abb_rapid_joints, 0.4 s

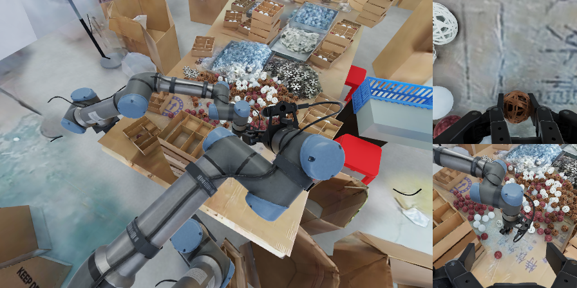R joints -87 -63 -108 -71 127 -48, 382 -431 466, 35 61 -71, 87 -50 0, 87. L joints -136 -156 -33 -81 90 23, 513 -244 17, 0 0 -100, -94 -34 0, 32. Camera 34 -604 987, 34 38 -86, 75 -67 0
T_ROB_R: MoveAbsJ [-87.4,-62.9,-108.0,-70.7,126.8,-48.4], vmax, fine, tool0;
T_ROB_R: g_MoveTo 87.4;
T_ROB_L: MoveAbsJ [-135.9,-155.6,-33.3,-81.1,90.1,23.2], vmax, fine, tool0;
T_ROB_L: g_MoveTo 32.1;

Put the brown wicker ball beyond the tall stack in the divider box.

T_ROB_R: g_MoveTo 87.6;
T_ROB_L: MoveAbsJ [-135.9,-153.9,-29.5,-86.6,90.1,23.2], vmax, fine, tool0;
T_ROB_L: g_MoveTo 0.0;
